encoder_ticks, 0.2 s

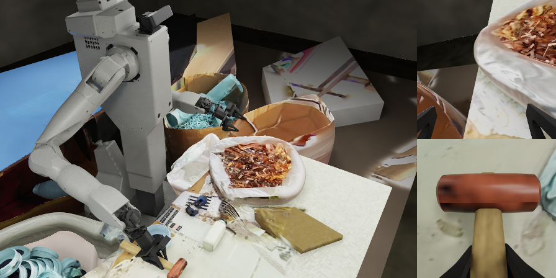R joints 33 -49 -25 94 -51 -40 6, 430 -668 61, 63 -9 -78, -16 -99 -1, 29. L joints -30 14 -1 -125 -6 26 -2, 453 252 120, 93 1 -36, -10 -95 -30, 89. Camera 886 -1454 1222, -28 78 -56, 94 34 0
2427,1488,1758,3119,1470,1592,2117,29,1703,2204,2035,627,1982,2349,2027,89

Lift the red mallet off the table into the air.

2429,1488,1754,3122,1472,1603,2124,0,1703,2204,2035,627,1982,2349,2027,89
